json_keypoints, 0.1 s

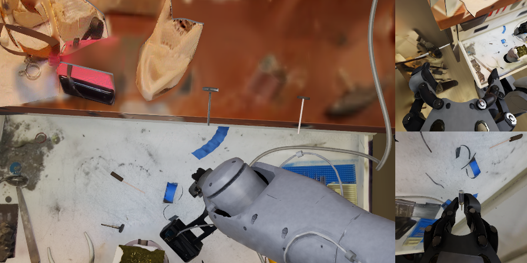R 385 -100 60, 11 29 -95, 62 72 29, 11. L 252 442 358, 74 -31 -60, -38 -92 0, 121. Camera 305 -179 998, 20 11 -97, 9 -99 -9
{"right": {"points": [372.6, -134.6, 174.0, 375.7, -111.0, 55.4, 395.2, -88.4, 64.4]}, "left": {"points": [163.6, 478.6, 429.7, 225.3, 376.8, 357.8, 278.9, 506.8, 357.3]}}

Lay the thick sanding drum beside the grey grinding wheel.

{"right": {"points": [364.2, -134.1, 195.4, 376.5, -103.0, 79.7, 391.0, -90.9, 86.3]}}
